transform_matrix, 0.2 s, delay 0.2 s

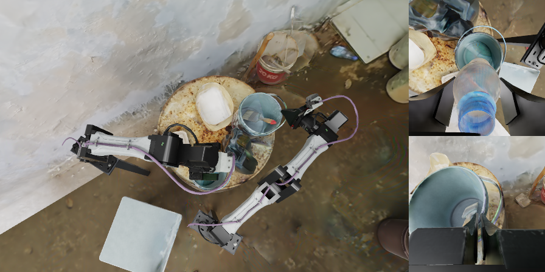R 564 -304 205, 36 89 -27, 85 -43 -31, 3. L 198 -146 328, 24 -50 -83, -90 -44 0, 67. Camera 113 -195 1194, 19 12 -98, 51 -86 -1
right matrix: 0.391 0.847 0.360 0.564 0.116 -0.434 0.894 -0.304 0.913 -0.308 -0.267 0.205; gripper: 0.003
left matrix: 0.367 -0.898 0.242 0.198 -0.747 -0.439 -0.499 -0.146 0.555 0.002 -0.832 0.328; gripper: 0.067

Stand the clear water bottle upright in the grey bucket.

right matrix: 0.449 0.813 0.371 0.564 0.122 -0.467 0.876 -0.307 0.885 -0.349 -0.308 0.222; gripper: 0.002
left matrix: 0.340 -0.900 0.273 0.201 -0.690 -0.437 -0.577 -0.157 0.638 0.008 -0.770 0.264; gripper: 0.026
